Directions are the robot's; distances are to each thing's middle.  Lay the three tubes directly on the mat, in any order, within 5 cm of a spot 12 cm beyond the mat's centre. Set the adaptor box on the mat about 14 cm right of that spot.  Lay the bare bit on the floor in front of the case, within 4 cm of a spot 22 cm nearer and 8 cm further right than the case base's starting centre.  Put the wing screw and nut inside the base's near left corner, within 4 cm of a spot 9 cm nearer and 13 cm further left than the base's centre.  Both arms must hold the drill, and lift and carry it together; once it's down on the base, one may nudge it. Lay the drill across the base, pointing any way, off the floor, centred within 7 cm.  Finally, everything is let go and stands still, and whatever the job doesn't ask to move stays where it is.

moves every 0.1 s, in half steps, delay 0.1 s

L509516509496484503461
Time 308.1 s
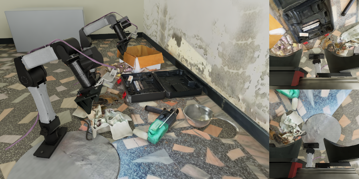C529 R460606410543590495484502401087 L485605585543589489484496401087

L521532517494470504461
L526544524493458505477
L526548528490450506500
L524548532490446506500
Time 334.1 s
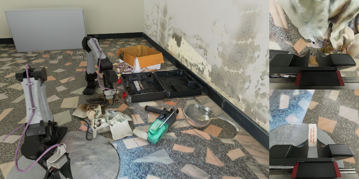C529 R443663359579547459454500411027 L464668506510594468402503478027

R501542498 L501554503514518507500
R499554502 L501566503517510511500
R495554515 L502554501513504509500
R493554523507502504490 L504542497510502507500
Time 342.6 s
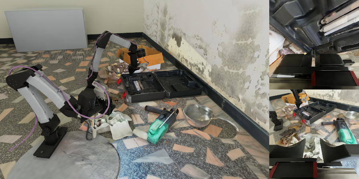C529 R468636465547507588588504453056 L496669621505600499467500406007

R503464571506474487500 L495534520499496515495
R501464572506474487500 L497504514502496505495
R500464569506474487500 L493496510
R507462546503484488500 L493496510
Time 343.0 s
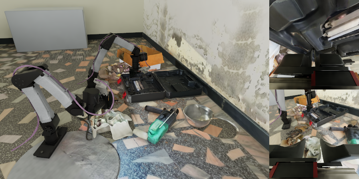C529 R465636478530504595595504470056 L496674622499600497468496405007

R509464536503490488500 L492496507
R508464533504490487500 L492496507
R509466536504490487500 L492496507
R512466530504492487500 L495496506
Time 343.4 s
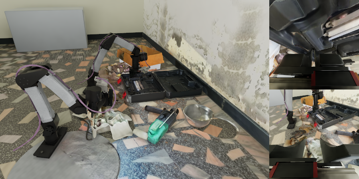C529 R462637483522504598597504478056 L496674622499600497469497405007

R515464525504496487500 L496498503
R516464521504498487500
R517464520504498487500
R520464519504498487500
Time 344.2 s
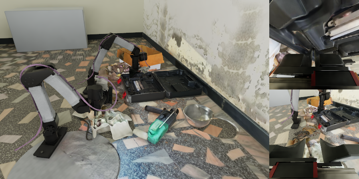C529 R459637489512502599599504488056 L495674623498600498469497405007

R526464506504504487500
R527464504504506487500
R527464504504506487500
R527464504504506487500
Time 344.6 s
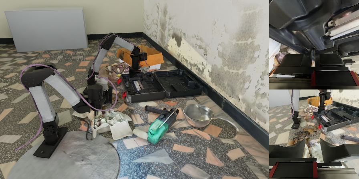C529 R460636490512502599599503488056 L495674623498600498469497405007

R521472502503506490500
R515484501503504495500
R509492500
R507496499
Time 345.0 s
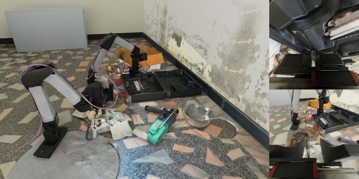C529 R462632490513499599599499487056 L495674623498600498469497405007

R504500500
hold
hold
hold
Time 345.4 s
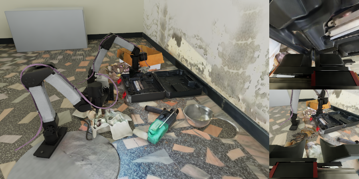C529 R462632490514499599599499486056 L495674623498600498469497405007

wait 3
L500498500500500500517
L500498500500500500517
L500498500500500500513
hold
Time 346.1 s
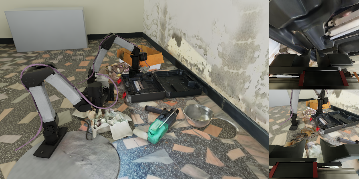C529 R462632490514499599599499486056 L495674623498600498469497405022

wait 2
L502476501504500493500
L504454502504500487500
L508422493510508476500
L513402482512514470500
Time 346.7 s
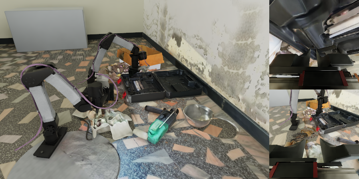C529 R462632490514499599599499486056 L495668623503600500469501405022

L518426460511530478500
L524460438508544488500
L524494425505554498500
L524504427505556503500
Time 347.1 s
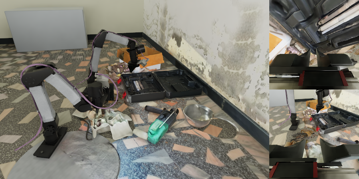C529 R462632490514499599599499486056 L498658614514599502455508411022

L530500430505556498500
L533496429506556496500
L531496428506558496532
L532496426506558496532
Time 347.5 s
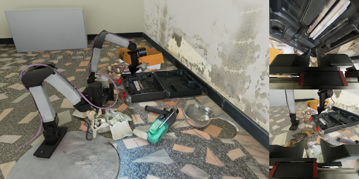C529 R462632490514499599599499486056 L502659602513599500432509427035

L530496426507558495519
L531496424507558495500
L529498427507556495500
L525500435504550495500
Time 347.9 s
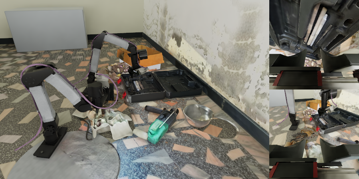C529 R462632490514499599599499486056 L505658589514599499414511449054

L525500445504542495500
L520500468503528495500
L522502473502524496500
L524504474504522497500
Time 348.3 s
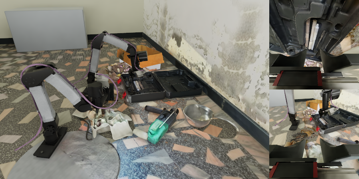C529 R462632490514499599599499486056 L507658583515599498408513463054

L524506469504522497500
L523506471504522497500
L525506477504520497500
L527508477501518498500
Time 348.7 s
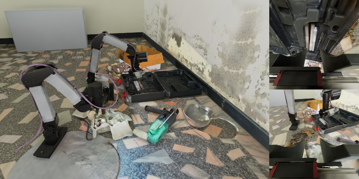C529 R462632490514499599599499486056 L507658579514599498405513471054

L528508476501518498500
L528510474501518498500
L528506478502514496500
L530502484502510496500
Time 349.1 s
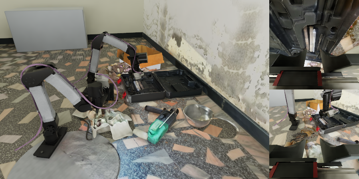C529 R462632490514499599599499486056 L507659577513599498404512476054

L530502488500508496500
L528502489500508496500
L525502490500508496500
L525502490502506496500
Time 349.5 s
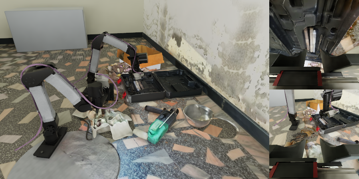C529 R462632490514499599599499486056 L508659577514599497403513477054

L520502492
L513502495
L507500499
L504498500
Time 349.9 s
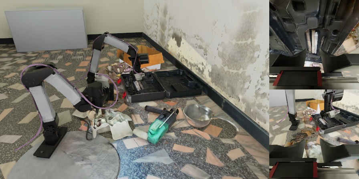C529 R462632490514499599599499486056 L510660575515599497403514480054

hold
hold
hold
hold
L500530500501502507482
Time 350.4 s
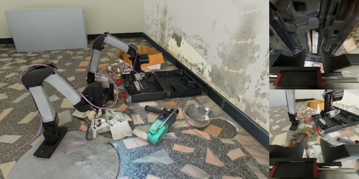C529 R462632490514499599599499486056 L511659575515599497403514480054

L502552501502502514482
L499566502504502520489
L498554504503502517500
L498538504503502513500
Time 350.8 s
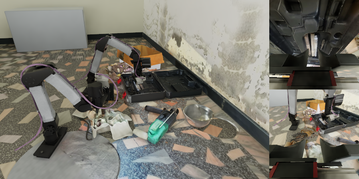C529 R462632490514499599599499486056 L511668575507600499402507481037

L499526502501500507500
L498524504501500507500
L496524503501500507500
L496522503501500507500
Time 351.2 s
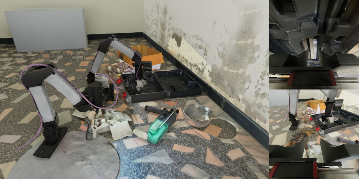C529 R462632490514499599599499486056 L511673576502600500402502481037

L498518504
L499516502502500505500
L499516502
L498516504502500505500
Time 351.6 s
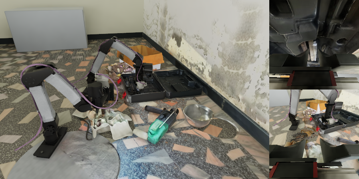C529 R462632490514499599599499486056 L511676576500600500402500481037

L496510503
L497506501
L497502501
L497502501
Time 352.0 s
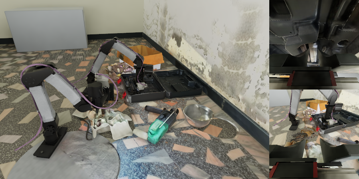C529 R462632490514499599599499486056 L511677576499600501402499482037

L495502502
L495502502
L495502502
L495502502
L495502502
L497502501
L497502501
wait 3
L497500501500500500464
L497502501500500500464
L497500501500500500470
L497500501499500502470
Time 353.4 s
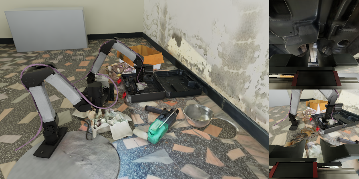C529 R462632490514499599599499486056 L511677576498600501402499482031

L497500501499500502470
L499478502498500495490
L501456503497498487490
L502426501496498480490
L502398501494498471490
L504380500493498465490
L500404500494498472490
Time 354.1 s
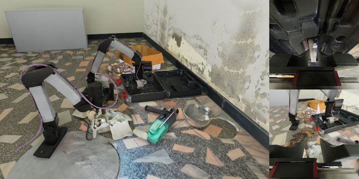C529 R462632490514499599599499486056 L512670575506600499402506482031

L490420484482498478490
L479430470469498482490
L474424454455498482490
L475414441446500478490
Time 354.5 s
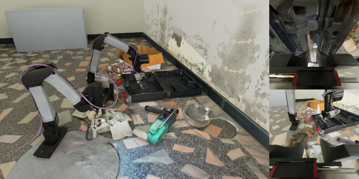C529 R462632490514499599599499486056 L510657572517598489403515482031

L473416433441500480490
L467422430439500483490
L467430422437504487490
L466432414436506489490
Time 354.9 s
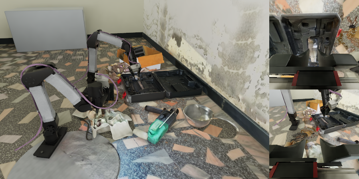C529 R462632490514499599599499486056 L507647563526590465404519478031

L467436408436508493490
L465438403437510496490
L471448423452508499490
L466452419453510501490
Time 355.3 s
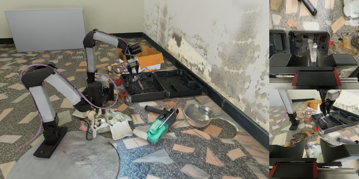C529 R462632490514499599599499486056 L505641552528577443404517476030

L464450409453514501490
L464452415457514501490
L457452414456514503490
L456452412454516504490
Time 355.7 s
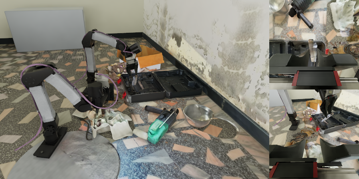C529 R462632490514499599599499486056 L504638540526565429403515479030

L454454417457516506490
L443454416457518510490
L437450416455520509490
L437450424460520509490
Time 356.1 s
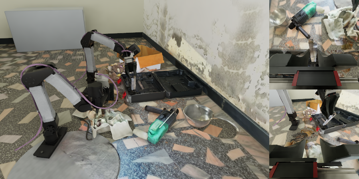C529 R462632490514499599599499486056 L501635527521551417402512483030

L426452428460522514490
L419452429458524513490
L419454438463524513490
L407456443465526516490
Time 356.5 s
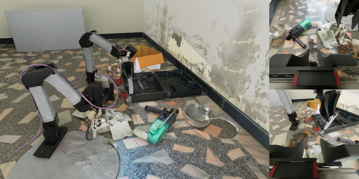C529 R462632490514499599599499486056 L493632515512535407401509491030

L403456448463526515490
L408460457468524515490
L400466464471526519490
L398468468471528519490
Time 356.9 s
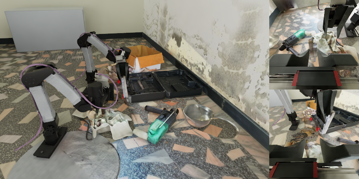C529 R462632490514499599599499486056 L484627507503519402400508499030

L411472477478524518490
L404476482480526522490
L401476485479526516490
L416478490484522514490
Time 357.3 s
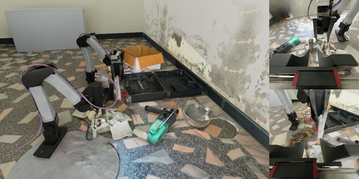C529 R462632490514499599599499486056 L472625501491505401401507509030

R504500524 L442486500494516517490
R507500541 L469486505497510512490
R511498550 L477484506496506505490
R517498537500506500500 L479486506497506501490
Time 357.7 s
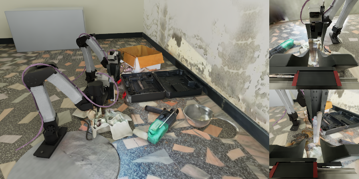C529 R461633496510499599599500490056 L467624501487502401401501513030

R519498529500508500500 L479488506
R517500524500508500500 L485486504
R515500523500506500500 L487490503
R515500519500506500500 L493498501
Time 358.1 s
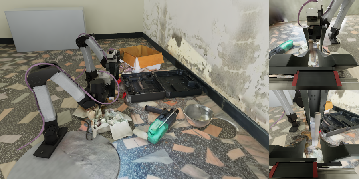C529 R462632500511499599599500489056 L465623501485501401401501515030

R514498518500506500500
R512498512
R512498512
R512500512
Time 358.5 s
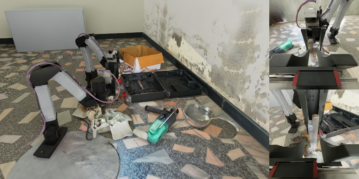C529 R463632503512499599599499488056 L464623501484501401401501516030

R510502512
R508502506
R508500502
R508500502
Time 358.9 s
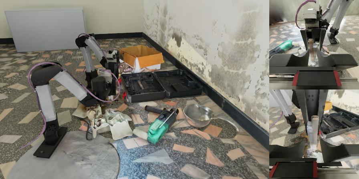C529 R463632505512499599599500488056 L464623501484501401401500516030

R506500501
R506500501
R506500501
R504500500
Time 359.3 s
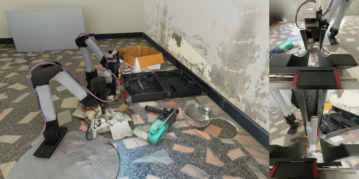C529 R464632505513499599599499487056 L464623501484501401401500516030

hold
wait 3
R496500500
R493500501
R493500501500500500460
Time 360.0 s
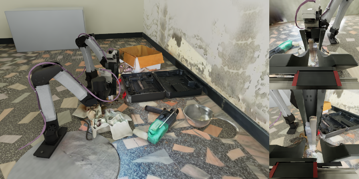C529 R464632505514499599599500486056 L464623501484501401401500516030

R494500499500500500460
R495500497500500500461
R495500497500500500471
R495500497500500500471
